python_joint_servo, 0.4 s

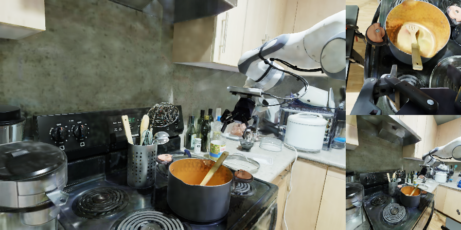R joints -23 21 -22 -88 36 81 43, 514 -259 235, 6 62 -78, 100 -4 4, 87. Camera 204 517 440, 61 -77 -17, -77 -63 6
arm.servo_j([-0.399, 0.361, -0.378, -1.529, 0.627, 1.420, 0.757])
arm.gripper.move(0.087)

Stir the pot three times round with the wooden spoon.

arm.servo_j([-0.419, 0.413, -0.379, -1.444, 0.661, 1.367, 0.828])
